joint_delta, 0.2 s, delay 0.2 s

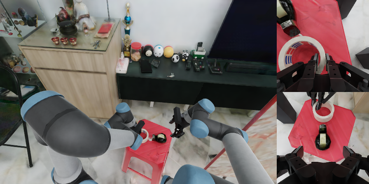R joints -199 -100 131 -112 -66 -111, 384 -140 169, 0 42 -91, 100 -1 0, 85. L joints -212 -77 136 -150 -115 87, 357 62 48, -20 -37 -91, -87 49 0, 15. Camera -64 55 963, 68 3 -73, 8 -100 3

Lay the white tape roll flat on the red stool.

R500500500500500500499 L500503502499496506485
